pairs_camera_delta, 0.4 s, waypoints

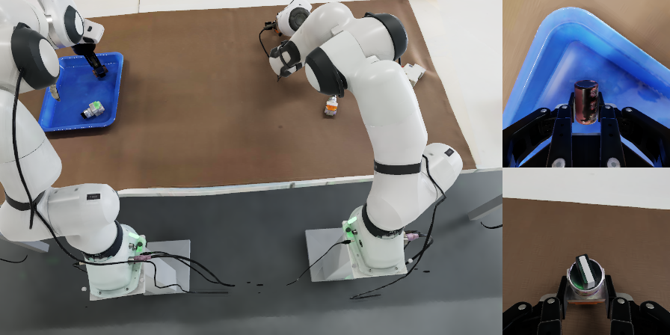R 110 -558 1303, -11 -35 93, 99 -16 5, 38. L -556 -353 1224, 2 43 90, 59 73 -36, 30. Camera 967, -2 -43 -90

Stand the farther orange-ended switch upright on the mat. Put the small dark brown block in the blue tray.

R: position x=+0 y=+2 z=-2 rotation rx=-0.2 ry=+0.0 rz=+0.0 grip=-38 | L: position x=-1 y=-3 z=+2 rotation rx=-0.1 ry=-0.2 rz=+0.1 grip=-29
